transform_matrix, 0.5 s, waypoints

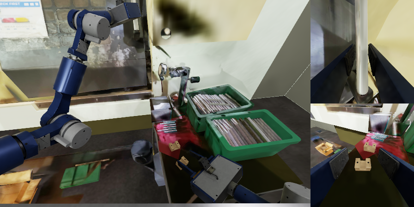R 370 -126 69, 71 56 -43, 61 -79 0, 62. L 813 85 492, 91 -40 -9, -36 -88 31, 25. Base. Head 0 41. Camera 115 -3 588, 75 0 -66, 0 -100 0
right matrix: 0.340 0.615 0.711 0.370 0.261 -0.789 0.557 -0.126 0.903 -0.004 -0.429 0.069; gripper: 0.062
left matrix: 0.201 -0.359 0.911 0.813 0.254 -0.880 -0.402 0.085 0.946 0.313 -0.086 0.492; gripper: 0.025
base: 0.000 0.000 0.000
head: 0.000 0.720

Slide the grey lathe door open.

right matrix: 0.340 0.615 0.711 0.371 0.259 -0.789 0.558 -0.126 0.904 -0.005 -0.428 0.069; gripper: 0.060
left matrix: 0.206 -0.361 0.910 0.809 0.256 -0.877 -0.406 0.103 0.945 0.316 -0.088 0.492; gripper: 0.017
base: 0.001 0.000 -0.004
head: 0.000 0.718
